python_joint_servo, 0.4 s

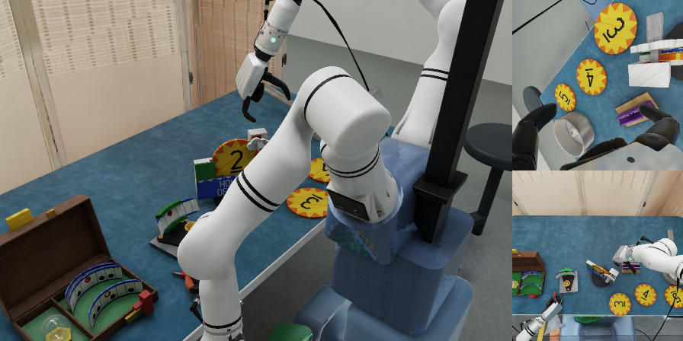R joints 103 -50 -5 -81 -31 -32 -29, 405 -162 234, -41 -36 -84, 57 62 -54, 98, tips -1 72 143, -9 155 156, -18 81 95, -35 85 84, -51 84 72. L joints -27 -111 47 -47 75 102 82, 302 247 16, 77 17 -62, 25 -97 5, 14, tips 0 94 119, 20 109 154, 26 76 99, 42 76 86, 54 81 69. Camera -267 719 762, 53 -65 -55, -77 -63 0
right.servo_j([1.800, -0.874, -0.091, -1.411, -0.548, -0.562, -0.504])
right.gripper.move(0.098)
right.move_thumb(-0.001, 0.072, 0.143)
right.move_index(-0.009, 0.155, 0.156)
right.move_middle(-0.018, 0.081, 0.095)
right.move_ring(-0.035, 0.085, 0.084)
right.move_little(-0.051, 0.084, 0.072)
left.servo_j([-0.473, -1.945, 0.819, -0.820, 1.306, 1.775, 1.425])
left.gripper.move(0.014)
left.move_thumb(0.000, 0.094, 0.119)
left.move_index(0.020, 0.109, 0.154)
left.move_middle(0.026, 0.076, 0.099)
left.move_ring(0.042, 0.076, 0.086)
left.move_little(0.054, 0.081, 0.069)

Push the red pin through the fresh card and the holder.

right.gripper.move(0.103)
right.move_index(-0.009, 0.154, 0.156)
left.servo_j([-0.780, -1.742, 0.809, -1.234, 1.336, 1.806, 1.479])
left.gripper.move(0.000)
